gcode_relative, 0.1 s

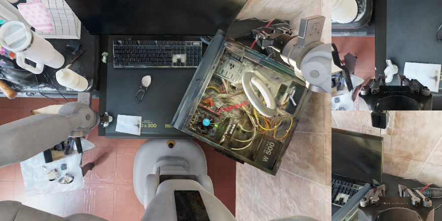R 612 -256 327, 64 13 -76, 24 -97 4, 34. L 301 334 76, 0 -1 -100, 1 -100 1, 31. Camera 295 74 971, 5 -2 -100, 2 -100 2

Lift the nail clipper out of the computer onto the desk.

T1 G91 G1 X-9.6 Y-9.4 Z-1.1 A-0.7 B2.0 C0.9 S22.1
T2 G91 G1 X0.0 Y0.0 Z0.0 A0.0 B0.0 C0.0 S32.1
